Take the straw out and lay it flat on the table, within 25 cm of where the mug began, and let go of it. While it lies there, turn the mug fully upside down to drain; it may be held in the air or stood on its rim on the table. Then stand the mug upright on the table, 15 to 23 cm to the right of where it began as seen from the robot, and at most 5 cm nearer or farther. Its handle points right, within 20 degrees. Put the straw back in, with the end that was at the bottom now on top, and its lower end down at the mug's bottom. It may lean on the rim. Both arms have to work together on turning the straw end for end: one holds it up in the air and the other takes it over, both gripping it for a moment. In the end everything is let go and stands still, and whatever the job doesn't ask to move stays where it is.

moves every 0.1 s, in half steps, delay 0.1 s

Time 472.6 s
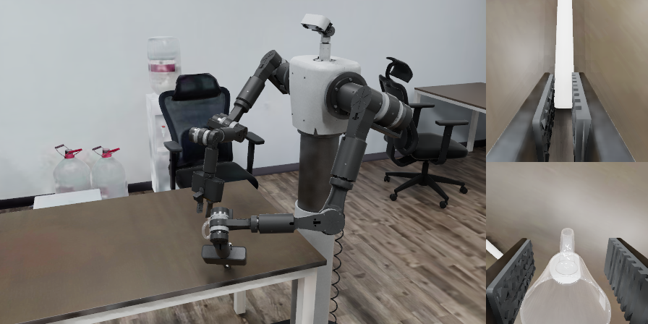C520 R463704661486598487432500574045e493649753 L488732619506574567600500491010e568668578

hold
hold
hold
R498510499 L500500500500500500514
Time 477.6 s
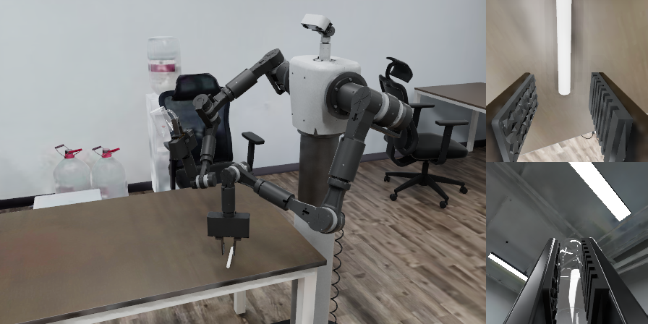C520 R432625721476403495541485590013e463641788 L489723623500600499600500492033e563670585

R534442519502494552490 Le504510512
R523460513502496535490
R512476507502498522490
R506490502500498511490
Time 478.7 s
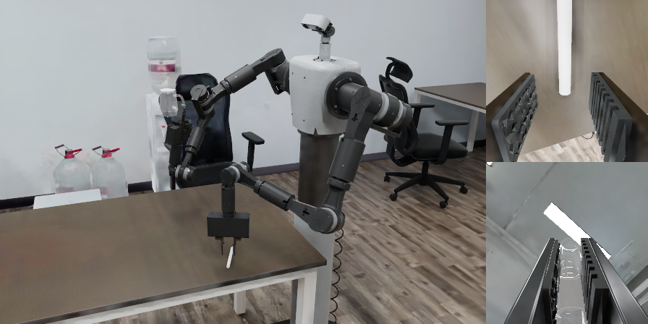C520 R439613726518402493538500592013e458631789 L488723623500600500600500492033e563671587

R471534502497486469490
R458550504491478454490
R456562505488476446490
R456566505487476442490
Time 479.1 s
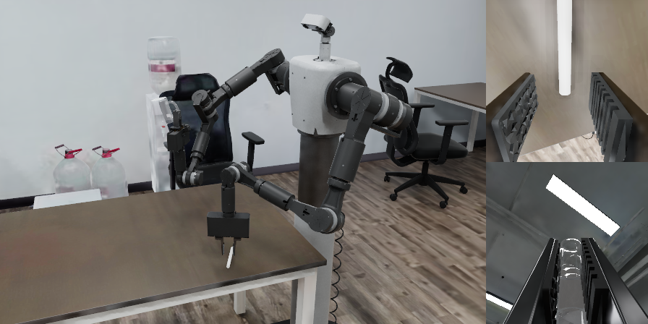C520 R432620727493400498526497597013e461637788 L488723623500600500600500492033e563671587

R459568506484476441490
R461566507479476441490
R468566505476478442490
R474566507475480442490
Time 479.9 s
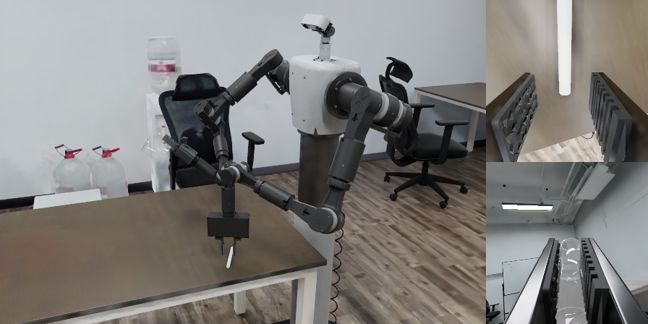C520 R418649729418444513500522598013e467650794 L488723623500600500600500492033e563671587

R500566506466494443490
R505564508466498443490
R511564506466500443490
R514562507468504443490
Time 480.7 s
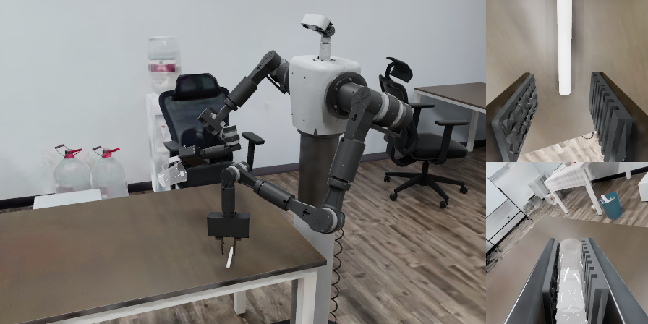C520 R424677731408533522537553577013e475661799 L488723623500600500600500492033e563671587

R541562504472518443490
R547562507475520442490
R554560505476524442490
R558560504478526443490
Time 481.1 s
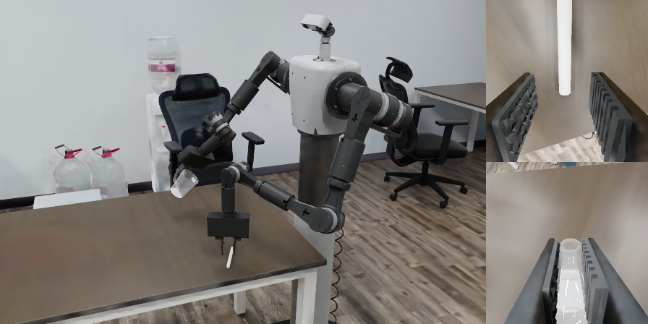C520 R433690732434572523568543560013e480666796 L488723623500600500600500492033e563671587

R563560502483526443490
R569562504485528441490
R565562503488526446490
R559564502491522454490
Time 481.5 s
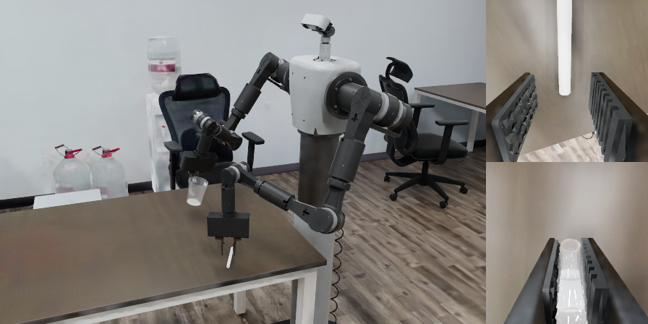C520 R446702733474594521590516541013e487671792 L488723623500600500600500492033e563671587

R538564501496514471490
R521564501499508485490
R510550502500504494490
R506538502
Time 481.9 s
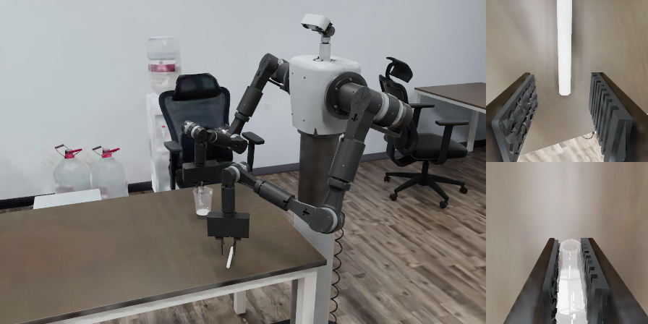C520 R453715733494598520595499532013e493674790 L488723623500600500600500492033e563671587

R502524501
R502514501
R500506500
hold
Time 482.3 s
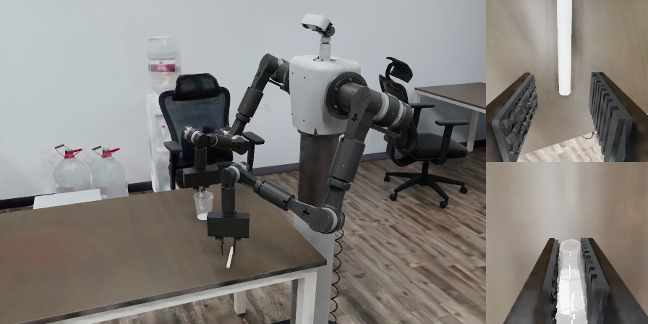C520 R454719733495598520595499532013e495675791 L488723623500600500600500492033e563671587

hold
hold
R500502500
hold
R500504500
R500504500
R500500500
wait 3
R500500500500500500520 L499508502
R500500500500500500520 L499516504
R500500500500500500512 L498532506
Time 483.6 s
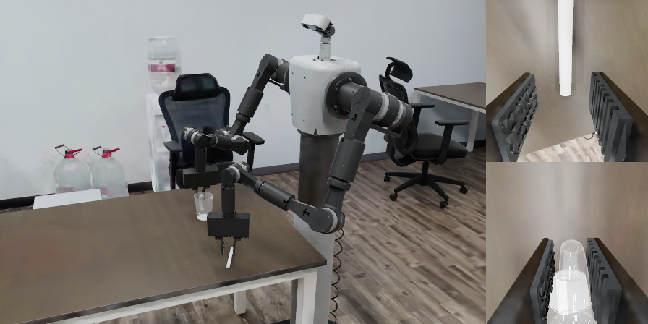C520 R454719733495598520595499531026e495676791 L488723623500600500600500492033e564672587

L499544504
R500492500 L503542503
R500484500 L504536501
R500466500 L502524501500500500493e510512514
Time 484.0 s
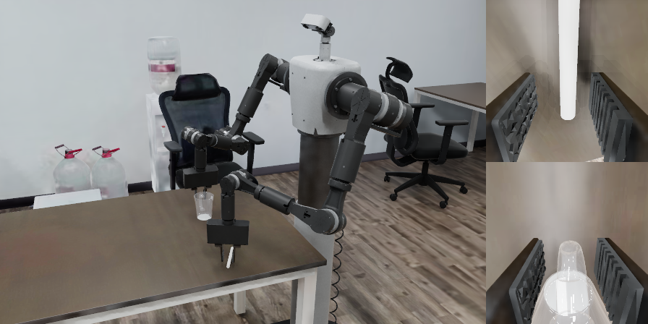C520 R454719733495598520595498531032e495675790 L488731624500600500600500492033e565673589

R498452499 L502512501501500498493e506510513
R497440497 L500504504503500499470
R497432497 L500502500500500500472
R497446497 L500500500500500500488
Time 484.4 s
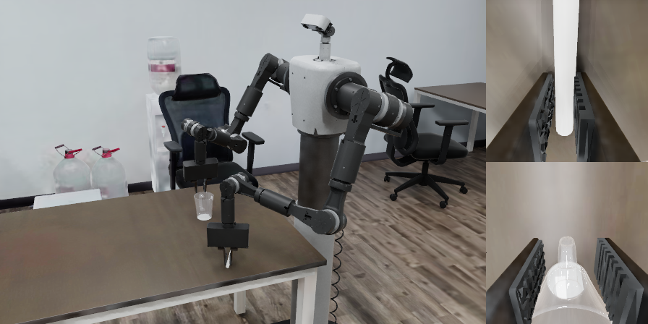C520 R454709734495598521595498531032e492673789 L488734624500600500600500492011e566675590

R497462497 L500500500500500500491
R498482499 L500500500500500500491
R498494499 L500500500500500500491
hold
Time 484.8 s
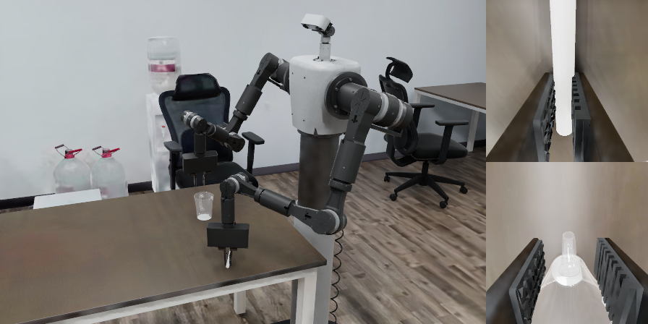C520 R454703733495598520595499531032e490671787 L488734624500600500600500492010e566675590

hold
R501492492496500499500 L500492500
R503486486492500497500 L500482500
R510472472485498494500 L495464513504498501491
R515460459479498494500 L490450528510494502491
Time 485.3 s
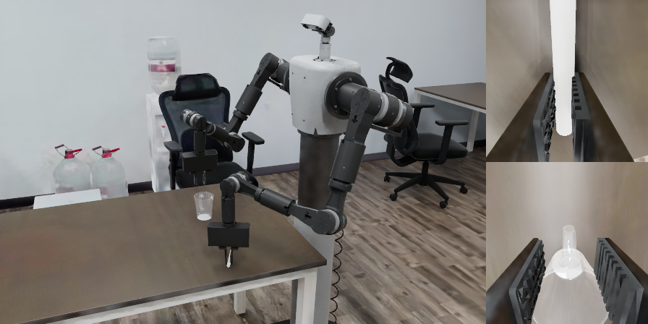C520 R454701732496598518595498531032e490671787 L489733624501600500600499491010e566675590

R516450451473498492500 L480442559520488503491
R518446445472498490500 L474440582528484506491
R518444445470500489500 L470442600532482505491
R519444443469498491500 L467444607535480504491
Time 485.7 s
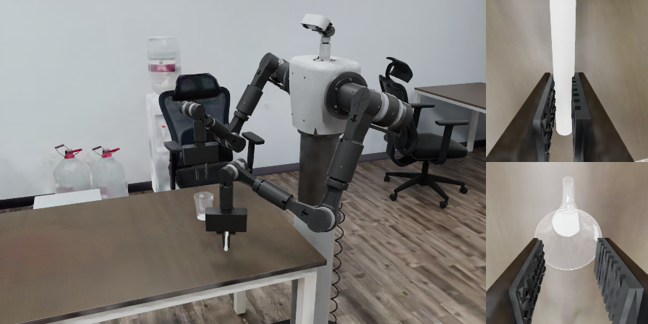C520 R458690721503600497594498533032e491670781 L485721637498599516600502502010e563675596

R519444443469498491500 L466442611536478507491e491520576
R521444444472498490500 L468442610536478507491e497520578
R519448447474500490500 L470444615538480506491
R518452451474500490500e502492484 L469444612538480506491
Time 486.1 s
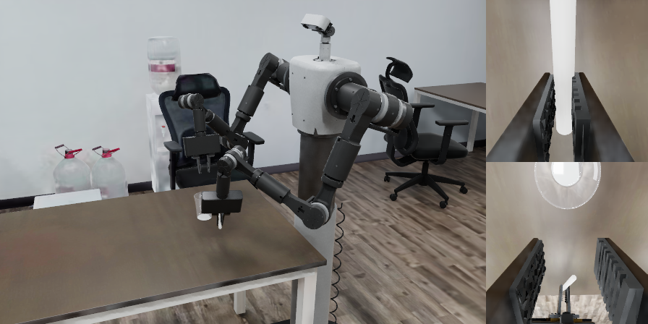C520 R462679709510597476594499535032e493668775 L478709659489591539598504519010e561678610

R512466466481498493500e492494497 L473448603535480504491
R504480482490498498500 L475452595531482503491
R500492494 L483466568523488502491e500502513
L490478543514494503491e499498487
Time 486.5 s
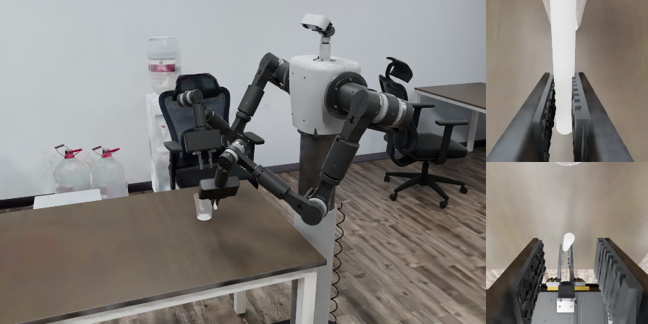C520 R464673703514593465593499536032e493667773 L472698680480579558595500533010e561680622

Re487498512 L498494512
Re487498512
hold
hold
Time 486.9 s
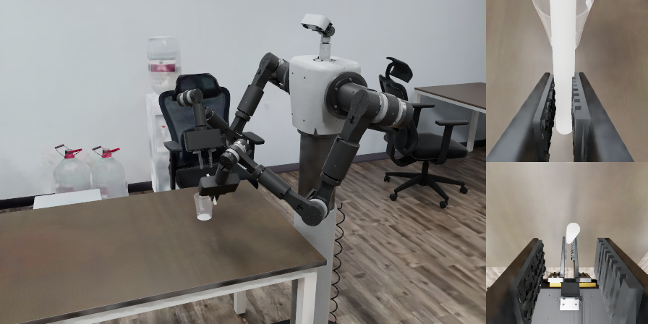C520 R464672703514592464594500535032e492667774 L472697683478577560594500534010e562681621

hold
hold
R503512497
R507526494
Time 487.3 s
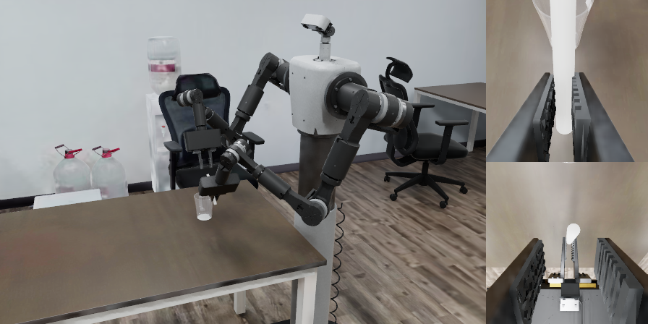C520 R464672703514592464593500536032e493667774 L472697683478577560594500534010e562681621

R510542489502502501500
R513552488
R512542490502500501495e506516525
R509528493500500500495e495508524
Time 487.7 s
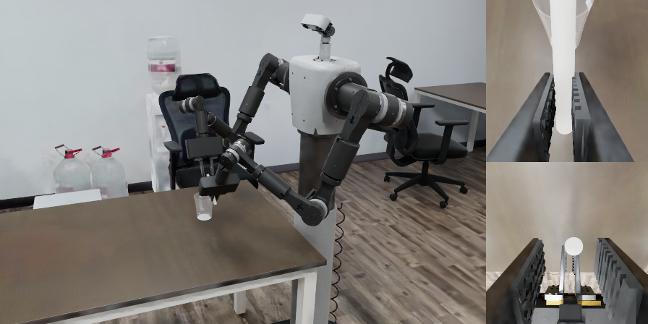C520 R466680700513593465594500535031e496670776 L472697683478577560594500534010e562681621

R500514500500500500471
R499504502500500500472
R500500500500500500488
R500500500500500500492
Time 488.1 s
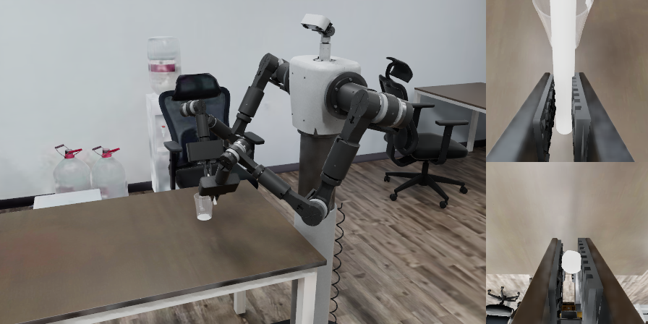C520 R466683700512593465594501535010e495671778 L472697683478577560594500534010e562681621

R500500500500500500492
R502500501500500500492
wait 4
L500500500500500500519
L500500500500500500519
L500500500500500500511
hold
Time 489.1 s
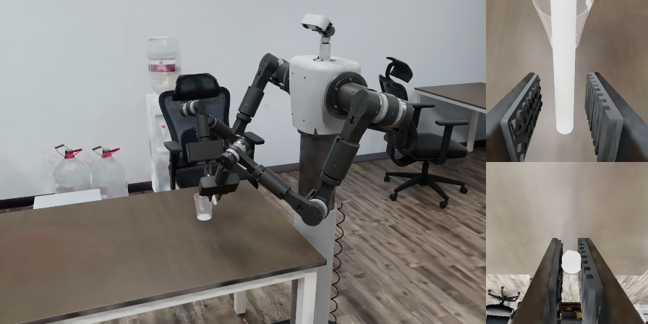C520 R466683700512593465594501534010e495671778 L472697683478577560594500534028e562681621

hold
hold
L503492492500500500512
L505484487500500500512
R496498505504500501492 L511476464
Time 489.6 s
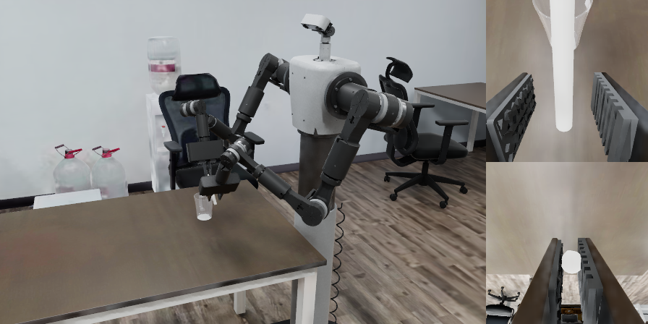C520 R466683700512593465594501534010e495671778 L472696683478577561594500534038e562680619

R494494511506500502492 L519470443e504492437
R489486524511500504492e467482509 L527480416500498500540e518496423
R482478536517500506492e456474509 L533492393497500501540
R475472546521500508492 L535498394498500499525
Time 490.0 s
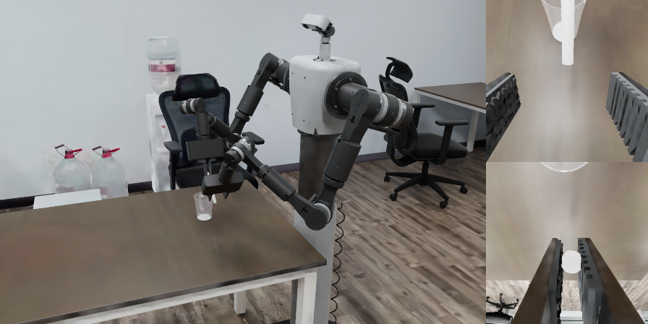C520 R465681704511595471594500535010e491669779 L476690670478576561594500534065e564680609

R475470546523500508492 L536500396
R476472542522498510492 L526502422
R478474541518498509492 L517502449
R483480528513500505492 L506502477e510504497
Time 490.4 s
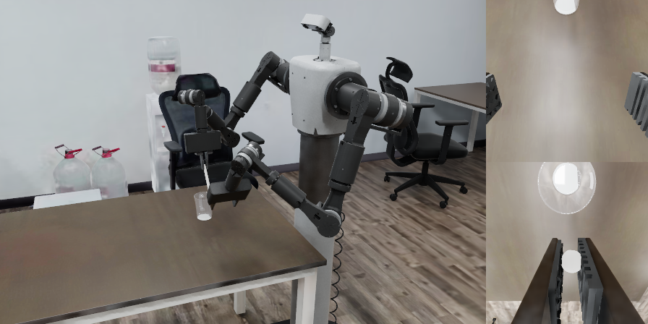C520 R461676713506599486594499535010e483663780 L482690652478577560594500534079e570680598

R487488517509500503492 L501502492e504504506
R495494507
hold
hold
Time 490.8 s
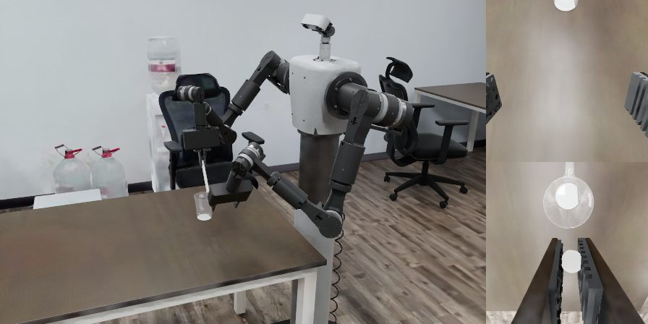C520 R459674716504600492594499535009e480660780 L483690650478577560594500534079e571680598

hold
R496502511502500501492
R494506521504500501492
R488518538509500503492
R483528551513500505492
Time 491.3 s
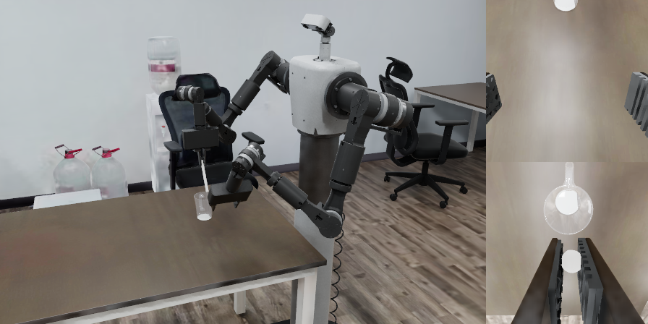C520 R458674718503600493594499535009e480660781 L483690650478577560594500534079e571680598

R487550540511500504492
R493568525506500502492
R500584513
R500592506
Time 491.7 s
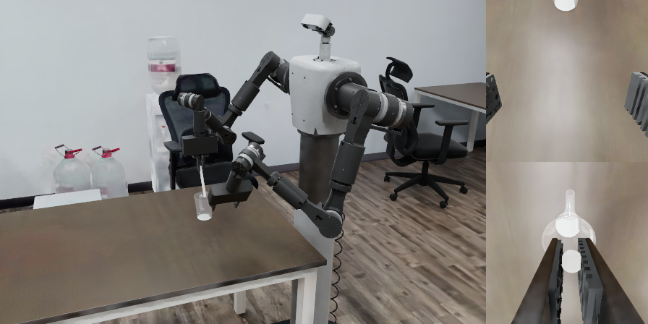C520 R456683726500600500594500535009e480664788 L483690650478577560594500534079e571680598

R503584503
R505572504
R505550504
R503536503
